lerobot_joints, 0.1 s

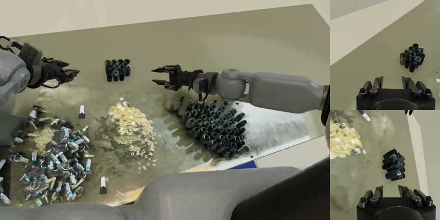R joints 24 42 -86 103 18 -8 -6, 546 23 83, 47 67 -57, 65 17 74, 37. L joints -35 -8 81 -104 -72 27 14, 530 310 136, 60 -41 -69, -58 -81 -3, 44. Camera 2 202 869, 44 -23 -87, -11 -97 20
{"right_j1.pos": 23.9, "right_j2.pos": 42.2, "right_j3.pos": -85.8, "right_j4.pos": 102.9, "right_j5.pos": 18.1, "right_j6.pos": -7.6, "right_j7.pos": -5.6, "right_grip.pos": 42, "left_j1.pos": -34.8, "left_j2.pos": -7.8, "left_j3.pos": 80.9, "left_j4.pos": -103.9, "left_j5.pos": -71.8, "left_j6.pos": 27.2, "left_j7.pos": 13.9, "left_grip.pos": 49}

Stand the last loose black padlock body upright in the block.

{"right_j1.pos": 32.8, "right_j2.pos": 41.3, "right_j3.pos": -92.0, "right_j4.pos": 102.7, "right_j5.pos": 0.6, "right_j6.pos": -1.8, "right_j7.pos": -13.7, "right_grip.pos": 47, "left_j1.pos": -34.8, "left_j2.pos": -7.8, "left_j3.pos": 80.9, "left_j4.pos": -103.9, "left_j5.pos": -71.8, "left_j6.pos": 27.2, "left_j7.pos": 13.9, "left_grip.pos": 50}
